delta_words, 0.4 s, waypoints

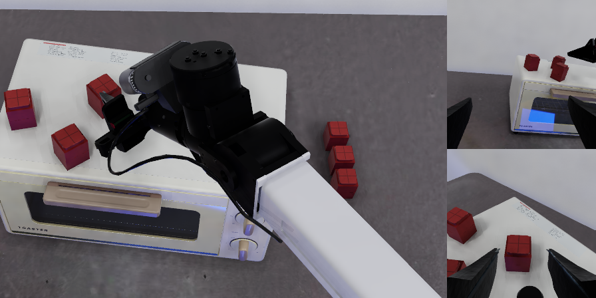R -62 649 513, -62 45 65, 73 0 69, 48. L -284 648 230, 18 4 98, 97 -20 -17, 93. Camera 921, 7 83 56, 100 -9 0

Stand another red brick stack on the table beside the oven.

R left 23 down 47 away 16 ccw 1 open 1 L right 0
